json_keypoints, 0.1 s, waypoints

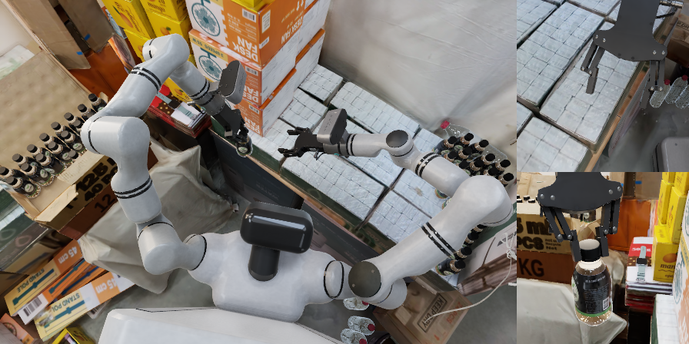R 369 -7 243, 21 79 -57, 97 -26 0, 63. L 343 122 294, 1 -46 -89, -100 -4 1, 25. Camera -85 -4 1073, 38 7 -92, 19 -98 0
{"right": {"points": [344.1, -101.5, 312.4, 329.5, 4.0, 243.4, 409.3, -17.2, 243.5]}, "left": {"points": [341.8, 177.6, 400.2, 320.0, 121.0, 294.3, 365.0, 122.7, 293.7]}}

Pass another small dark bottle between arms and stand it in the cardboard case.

{"right": {"points": [349.4, -123.1, 308.4, 351.5, -16.3, 239.4, 428.2, -51.0, 239.5]}, "left": {"points": [330.7, 207.7, 404.8, 329.9, 150.0, 299.1, 349.6, 153.4, 299.0]}}
